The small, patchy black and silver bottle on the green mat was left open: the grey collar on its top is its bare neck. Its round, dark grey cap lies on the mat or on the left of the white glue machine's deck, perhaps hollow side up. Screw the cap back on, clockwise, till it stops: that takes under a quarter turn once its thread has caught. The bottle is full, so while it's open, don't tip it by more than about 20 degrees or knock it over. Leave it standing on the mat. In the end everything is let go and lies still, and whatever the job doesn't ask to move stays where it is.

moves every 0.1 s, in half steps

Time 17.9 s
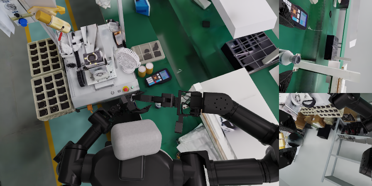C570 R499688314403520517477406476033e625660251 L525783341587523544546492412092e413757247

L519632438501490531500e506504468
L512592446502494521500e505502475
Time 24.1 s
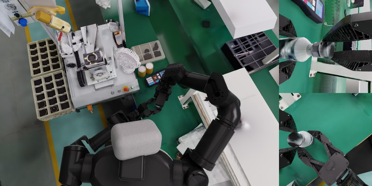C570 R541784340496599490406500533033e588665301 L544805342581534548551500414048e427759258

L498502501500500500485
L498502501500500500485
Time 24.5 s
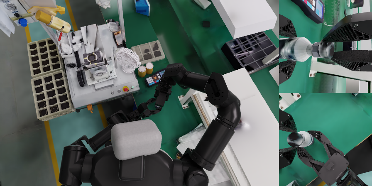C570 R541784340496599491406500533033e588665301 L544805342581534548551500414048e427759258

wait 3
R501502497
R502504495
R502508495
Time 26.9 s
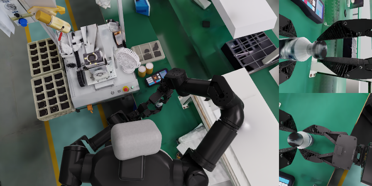C570 R542788340493599493433501574033e592665299 L544806342581534548551500414048e427759258

R496498500500536500490
R496502500500538500490
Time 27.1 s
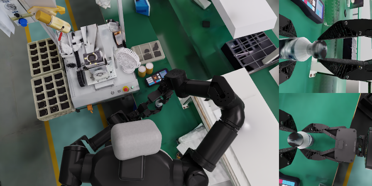C570 R542788340492600494443501582033e592665299 L544806342581534548551500414048e427759258

R496504500501538502490
R496504502501538502490
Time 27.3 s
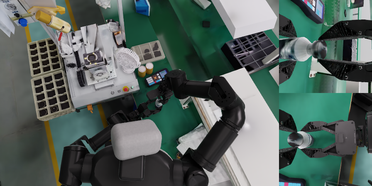C570 R542788340491599495456501590033e593665299 L544806342581534548551500414048e427759258

R496500502501538502490
R496500502502536499490
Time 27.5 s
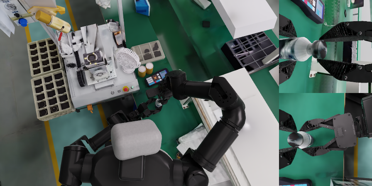C570 R542788340491599495465501594033e593665298 L544806342581534548551500414048e427759258

R496498502502538499490
R496498502502538499490
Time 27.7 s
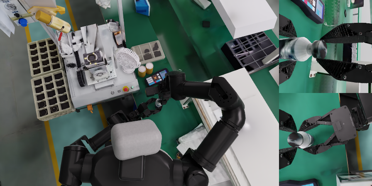C570 R542788340491600497482501598033e593666299 L544806342581534548551500414048e427759258

R497498504501536502490
R496500505501536502490
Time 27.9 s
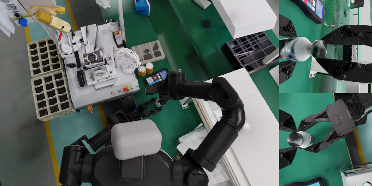C570 R542788340491600498492501600033e593666299 L544806342581534548551500414048e427759258

R496502505501538502490
R496504505503536501490
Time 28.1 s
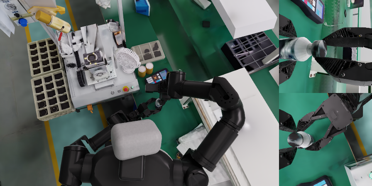C570 R542788340490600500509501600033e593668299 L544806342581534548551500414048e427759258

R500500500500500500490
R500500500500500500490
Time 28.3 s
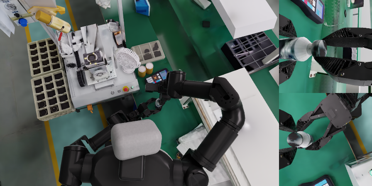C570 R541788340490599500510501600033e594668299 L544806342581534548551500414048e427759258

R502498499502506499490
hold
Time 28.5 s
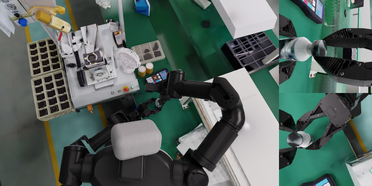C570 R541788340490600501512500599033e594668299 L544806342581534548551500414048e427759258

hold
R500498500500508500490
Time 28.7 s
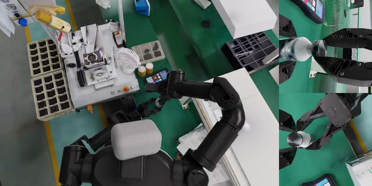C570 R541788340490600501512500599033e594668299 L544806342581534548551500414048e427759258

R500502500500516500490
R500500500500500500490
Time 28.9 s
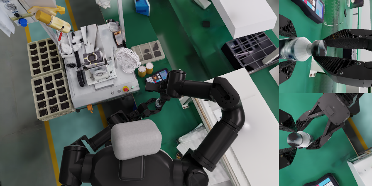C570 R542788339490600501517500599033e594669299 L544806342581534548551500414048e427759258

R500500500500500500490
hold
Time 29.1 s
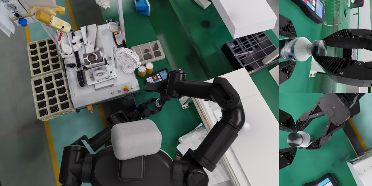C570 R541788339490600501516500599033e594669299 L544806342581534548551500414048e427759258

hold
hold
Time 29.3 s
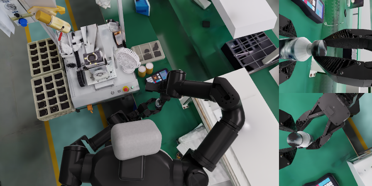C570 R541788339490600501517500599033e594669299 L544806342581534548551500414048e427759258

hold
R500500500500500500527 L498500501500500500532
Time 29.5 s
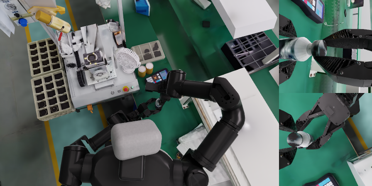C570 R541788339490600501517500599034e594669299 L544806342581534548551500414050e427759258

R500500500500500500527 L498500501500500500532
R500500500500500500523 L499498503500500500528
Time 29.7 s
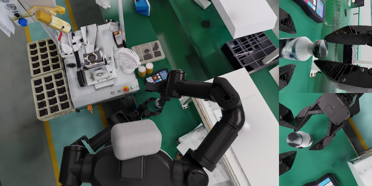C570 R542788339491600501517500599054e594669299 L544806341581535548551500414072e427759258

R500500500500500500509 L500496504500500500512
L500494504
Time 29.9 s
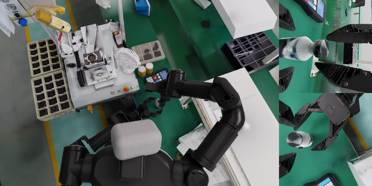C570 R542788339491600501517500599059e594669299 L544806341581535548551500414079e427759258

L500494504
L500496504
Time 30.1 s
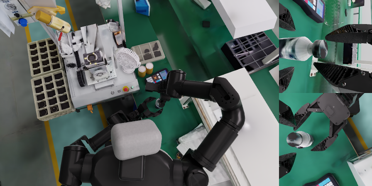C570 R542788339491600501517500599059e594669299 L544806341581535548551500414079e427759258

L499498503
R500488500 L489492497
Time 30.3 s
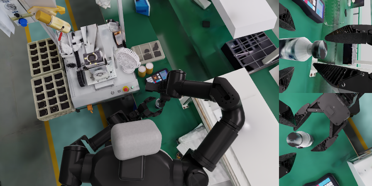C570 R542788339491600501517500599059e594668299 L544805342581535548551500414079e426759258

R500476500 L482484491
R500446500 L460470476
